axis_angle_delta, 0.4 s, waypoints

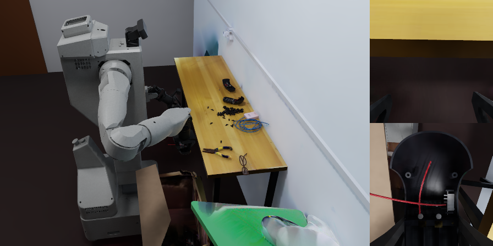R 312 -301 41, -1 11 -99, 99 14 1, 54. L 366 252 -55, 78 1 -62, 2 -100 0, 89. Camera 133 -1592 1090, 12 82 -56, 99 -14 0

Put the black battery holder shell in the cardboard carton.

right position: -2.4 -10.0 -5.3; rotation: -0.92 -0.04 -0.39 6.0; gripper: 1.4
